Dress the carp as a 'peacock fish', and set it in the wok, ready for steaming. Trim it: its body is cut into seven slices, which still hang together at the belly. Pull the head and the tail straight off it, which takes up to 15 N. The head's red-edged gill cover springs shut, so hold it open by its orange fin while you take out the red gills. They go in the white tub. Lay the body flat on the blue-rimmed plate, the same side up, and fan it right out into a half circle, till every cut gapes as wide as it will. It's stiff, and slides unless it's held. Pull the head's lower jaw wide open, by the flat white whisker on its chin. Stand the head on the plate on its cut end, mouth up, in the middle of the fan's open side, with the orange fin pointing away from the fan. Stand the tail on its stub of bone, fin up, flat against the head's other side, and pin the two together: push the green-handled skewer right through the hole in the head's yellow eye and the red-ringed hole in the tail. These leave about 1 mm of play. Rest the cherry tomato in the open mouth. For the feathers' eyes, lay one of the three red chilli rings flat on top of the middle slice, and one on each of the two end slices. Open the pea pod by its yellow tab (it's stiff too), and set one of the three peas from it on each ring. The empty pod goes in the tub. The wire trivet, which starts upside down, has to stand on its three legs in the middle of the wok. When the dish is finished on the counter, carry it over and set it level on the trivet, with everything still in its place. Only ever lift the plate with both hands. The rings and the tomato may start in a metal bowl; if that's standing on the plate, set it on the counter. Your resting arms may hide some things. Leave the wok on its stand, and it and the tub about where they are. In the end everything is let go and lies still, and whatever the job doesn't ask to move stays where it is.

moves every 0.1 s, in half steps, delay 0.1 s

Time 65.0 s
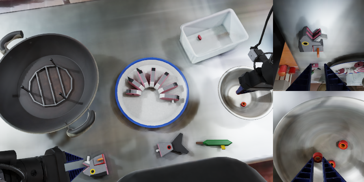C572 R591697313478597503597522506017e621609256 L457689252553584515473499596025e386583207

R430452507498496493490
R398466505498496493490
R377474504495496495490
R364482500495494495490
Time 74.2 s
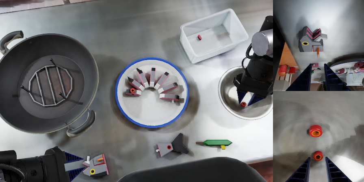C572 R599706305505595470592484465029e606613273 L457689252553584515473500596025e386583207

R499506496500498500470
R499504498500498500470
R500502498500500500483
R502502499500500500484
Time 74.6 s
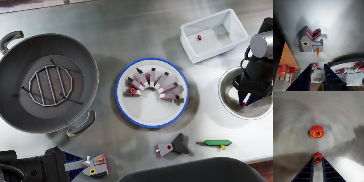C572 R599707304505595470592484465016e606613272 L457689252553584515473500596025e386583207

R502502499500500500484
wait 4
R499468510
R499436520
R480422530504502499490
R462430527507502498490
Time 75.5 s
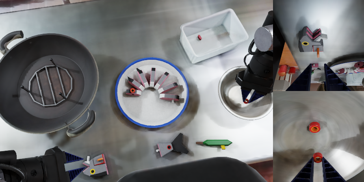C572 R599700306505595470592484465016e606610273 L457689252553584515473500596025e386583207

R433444526507500498490
R413456527507500498490
R385470530506498500490
R372478533508496500490
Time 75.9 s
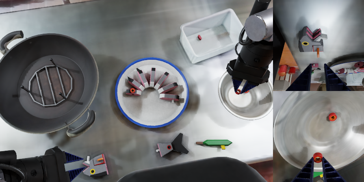C572 R582689313507597475591483461016e602607278 L457689252553584515473500596025e386583207

R365482534508496500490
R367484534508496500490
R367484534508496502490e411490541
R371484535508498502490e406486536
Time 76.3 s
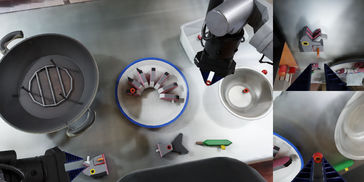C572 R558686319507598480591486462016e589607284 L457689252553584515473500596025e386583207

R372486540510498501490
R370486539512496503490
R380492533514496503490
R393498530514498503490
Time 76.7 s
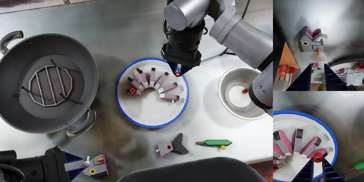C572 R532684326506599487592490463016e570606290 L457689252553584515473500596025e386583207

R416516522513498505490
R433526518513496507490
R465538509511496505490
R479542503509496504490
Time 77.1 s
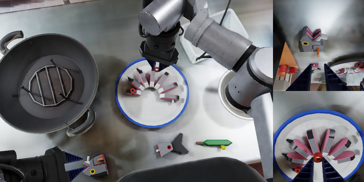C572 R515689331501600498593498465016e559607290 L457689252553584515473500596025e386583207

R494526499
R499508498
hold
hold
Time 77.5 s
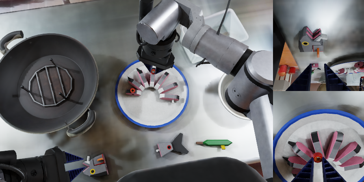C572 R514692331500600500594500465016e559610290 L457689252553584515473500596025e386583207

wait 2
R500508500
R501516502
R502520500
R499514498
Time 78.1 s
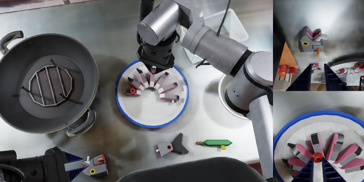C572 R515694331500600500594500465016e559610289 L457689252553584515473500596025e386583207

R499512498
R499514498
R499516498
R499518498500502500490
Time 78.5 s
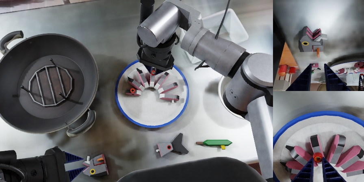C572 R515696331500600500594500465016e559612289 L457689252553584515473500596025e386583207

R500512498
R500506498498500500514
R498502500500498500514
R497500497500500500512
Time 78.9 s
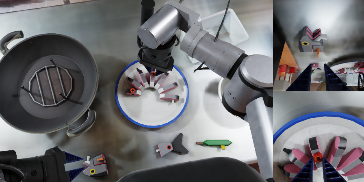C572 R515698331500600500593500464027e558613289 L457689252553584515473500596025e386583207

hold
hold
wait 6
R498468500
R498438501
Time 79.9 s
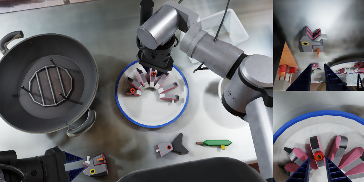C572 R515698331501600500593499464029e559612289 L457689252553584515473500596025e386583207

R510428502502498499500
R528438497503498495500
R556462490504498493500
R572480485503498495500
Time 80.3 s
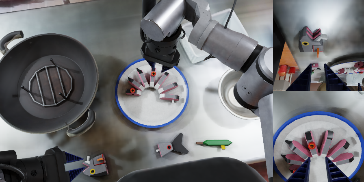C572 R521684330504600502593497464029e568606290 L457689252553584515473500596025e386583207

R602500479504498493500
R618508476504498493500
R627512473506498493500
R627514471506498493500
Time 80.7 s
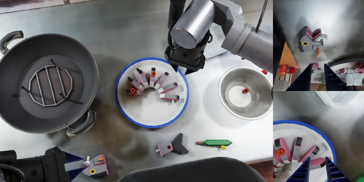C572 R541685327509600505593494464029e585604286 L457689252553584515473500596025e386583207

R630512469506498493500e605496446
R627510471505498495500e598494438
R627506471507498496500
R627502471507498496500
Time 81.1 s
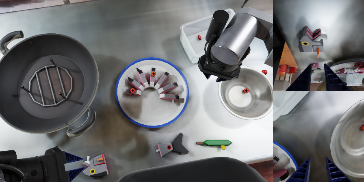C572 R569687321513599509593491464029e605601276 L457689252553584515473500596025e386583207

R620506473505498495500
R613512477505500495500
R591528484505498495500
R573542490505498495500
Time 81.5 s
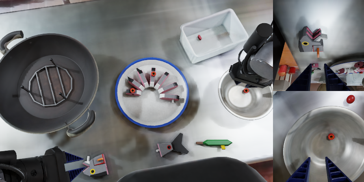C572 R596689316517597515593489465029e618595263 L457689252553584515473500596025e386583207

R540546496
R527544501501500496500
R507526504
R498512500
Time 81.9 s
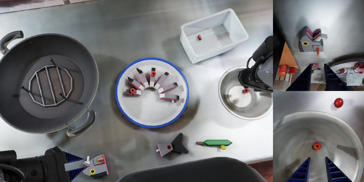C572 R602697316520597516593487465029e620596260 L457689252553584515473500596025e386583207

R497500503
R497500503
R497500503
R495500503
R495500503
R497500503
R500500502
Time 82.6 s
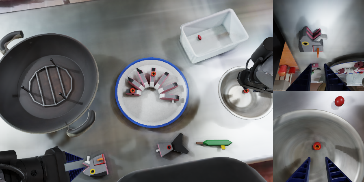C572 R602697316519597516593487465029e620597261 L457689252553584515473500596025e386583207

hold
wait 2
R501514502
R503528503
R504522499
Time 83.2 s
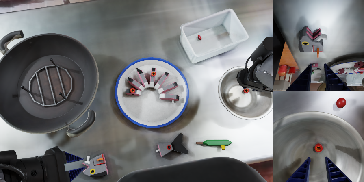C572 R601698317519597516593488465029e620598261 L457689252553584515473500596025e386583207

R507520498
R507522504
R506524500
R506514500
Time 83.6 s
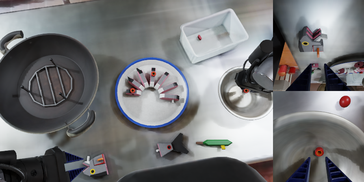C572 R602703317519597516593488465029e619600262 L457689252553584515473500596025e386583207

R504512499
R504514499
R504516499
R506516500
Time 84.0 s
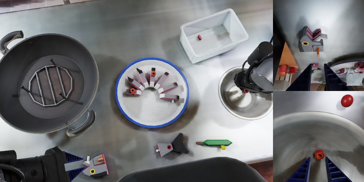C572 R602705318519597516593488465029e618602262 L457689252553584515473500596025e386583207

R506514500
R505510497498500500471
R502504499498500500471
R502502499498500500483
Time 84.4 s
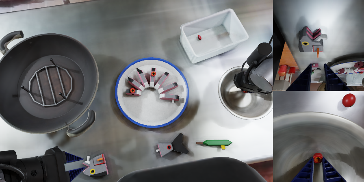C572 R603707318519597516593488465017e618603263 L457689252553584515473500596025e386583207

R502502499498500500484
R502502499500500500484
R500502498500500500484
hold
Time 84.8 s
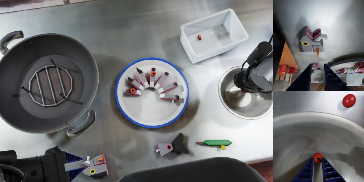C572 R603707318519597516593487466016e618603263 L457689252553584515473500596025e386583207

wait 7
R496468493
R491434487
R475420494499500504490
R456428495497500505490
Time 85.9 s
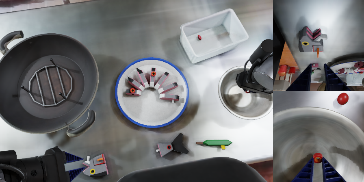C572 R601700316518597514593488465016e619599262 L457689252553584515473500596025e386583207

R429446494497500505490
R410456496496500507490
R384470495494498509490
R372476498494498507490
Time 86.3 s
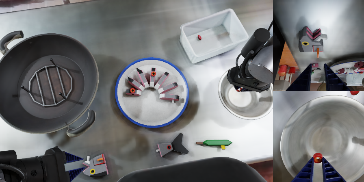C572 R587690314514598510593490464016e617597265 L457689252553584515473500596025e386583207

R363480496496498509490
R367478495496498509490e442542549
R371476494496498507490e436540550
R370478493496500509490
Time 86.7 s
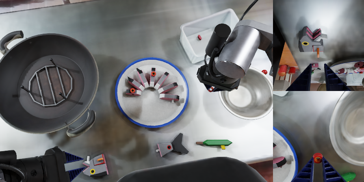C572 R560686312509599506594494465016e606603275 L457689252553584515473500596025e386583207

R386484495494500507490
R400490497494500507490
R426512498497500505490
R443530496497500505490
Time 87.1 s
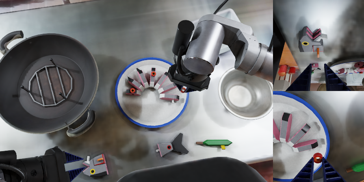C572 R535685311502600502594499465016e592609283 L457689252553584515473500596025e386583207

R470540496
R488542499497502503490
R500526502
R500508500
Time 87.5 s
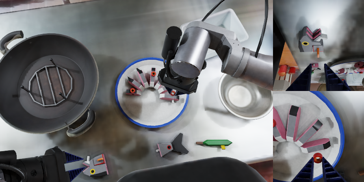C572 R531692310500600500594500465016e588613284 L457689252553584515473500596025e386583207

hold
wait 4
R500508502
R500516502
R500520500
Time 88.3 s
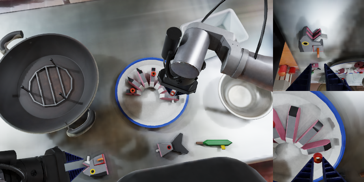C572 R531693310500600501594500465016e588614284 L457689252553584515473500596025e386583207

R500514498
R500512498
R502514499
R502518499
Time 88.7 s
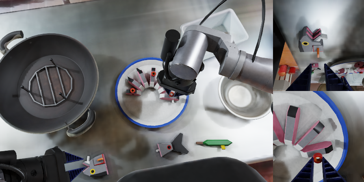C572 R530695310500600501594500465016e587615283 L457689252553584515473500596025e386583207

R502518499
R502512499
R502506499499500498514
R502504500500500498514
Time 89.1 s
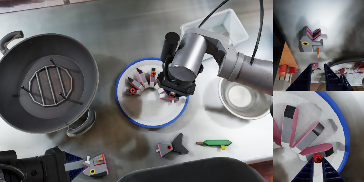C572 R530698310500600500594500465017e587616283 L457689252553584515473500596025e386583207

R502502500500498500512
hold
hold
hold
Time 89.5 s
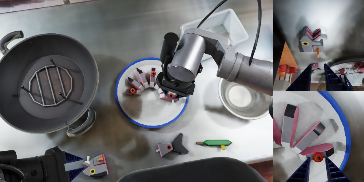C572 R530698310500600500594500466029e587616283 L457689252553584515473500596025e386583208

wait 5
R498472500500502500500 L537504507500502502500
R498444501500504500500 L575508515499506504500
R504434499499510504496 L617506520499512504500
R517444490496516507500 L634508524500512506500e521594613
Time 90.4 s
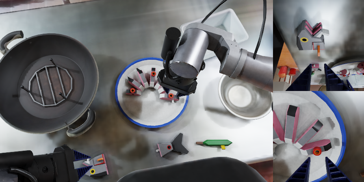C572 R531692310499600499593500463029e589614283 L465690253551585513474501597025e387589215

R537474476494522507492 L647504529502514507500e540612626
R547498469494524507494 L653502533502512507500e563618632
R565522455494532509489 L639496529503512505500
R579534450496538509492 L623496529500510506500
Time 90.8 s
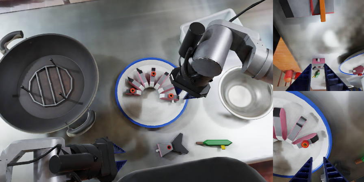C572 R540688304492600496583505444018e602609276 L496692258547588508483500599025e399610241

R585532435496542507490 L624492530500510506500
R579522425496544507494 L624492530500510506500e622558581
R572504411495546505494 L622492531500508506500e626550563
R571490399495548503500 L624492530501506504500
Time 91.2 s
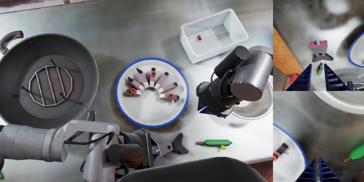C572 R556693293487599497563506423006e618603261 L518691263543590505490500600025e420620258

R563486390495548503496 L616498530500508506500
R561488383493548502500e522372415 L607506527500508506500
R548500395491544502500 L584520526500506506500e599518509
R543510406492542500500 L568534517500506506500e581524498
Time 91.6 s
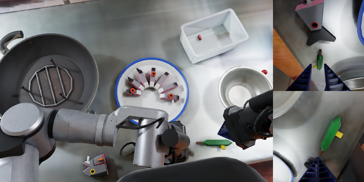C572 R569690273484599500531505405000e627582245 L542691267540591502497499600025e444624266

R526524430492536500500 L543540509
R517534449491532502500 L525538506499502504500
R505532472495524503500 L509524504
R504528483496518501500 L504508501
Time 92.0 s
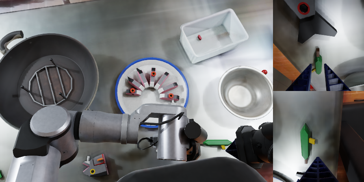C572 R574695261483599500506501400000e626574240 L550698269538593501500499600025e455627266

R498514493498508501500
R497506495
R498500500
hold
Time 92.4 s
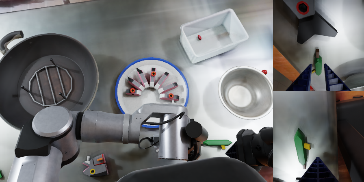C572 R575698259483599500501500400000e626576240 L550698269537593501499500600025e456627266

L506516500
L511530499
L510532501
L506518501
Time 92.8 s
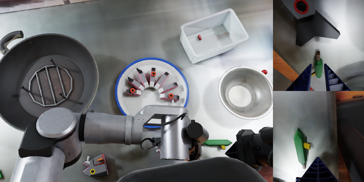C572 R574698259483599499501500400000e626576240 L552702269537593500500500600025e458629265

L504514501
L506516501
L506516501
L504514501e507494504
